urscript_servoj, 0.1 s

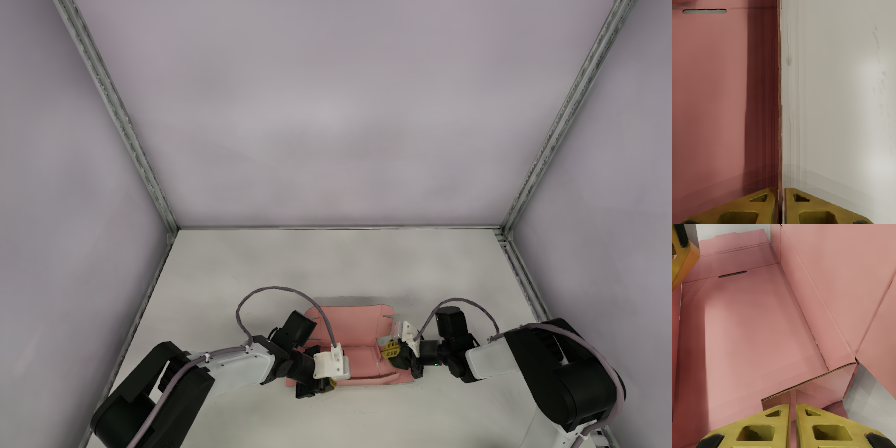R joints 14 104 31 26 -52 -40, 290 -93 34, 20 87 -45, 97 -24 -3, 0. L joints -35 96 42 -11 31 47, 224 42 30, 0 -63 -77, -100 -1 1, 1. Camera -73 42 861, 70 -2 -71, -1 -100 1
servoj([0.2527, 1.8165, 0.5398, 0.4521, -0.9053, -0.6901]) # right
rq_move(255) # right
servoj([-0.6137, 1.6727, 0.7412, -0.1949, 0.5415, 0.8154]) # left
rq_move(251) # left

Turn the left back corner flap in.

servoj([0.2618, 1.7938, 0.5298, 0.4620, -0.8787, -0.6788]) # right
rq_move(255) # left
